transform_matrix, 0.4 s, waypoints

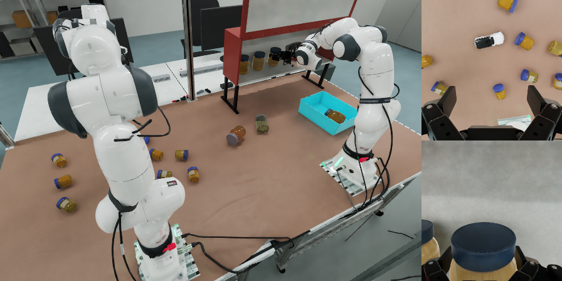R 834 -588 322, 97 20 -11, 21 -98 2, 85. L 540 516 419, -5 7 -100, -24 -97 -6, 88. Camera -399 491 950, 66 -31 -69, -42 -91 1
right matrix: 0.104 0.206 0.973 0.834 0.045 -0.978 0.203 -0.588 0.994 0.023 -0.111 0.322; gripper: 0.085
left matrix: 0.970 -0.238 -0.046 0.540 -0.234 -0.970 0.071 0.516 -0.061 -0.058 -0.996 0.419; gripper: 0.088

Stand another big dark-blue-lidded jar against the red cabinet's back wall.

right matrix: 0.137 0.206 0.969 0.839 0.027 -0.978 0.205 -0.585 0.990 -0.002 -0.139 0.307; gripper: 0.088
left matrix: 0.970 -0.238 -0.046 0.540 -0.234 -0.970 0.071 0.516 -0.062 -0.058 -0.996 0.419
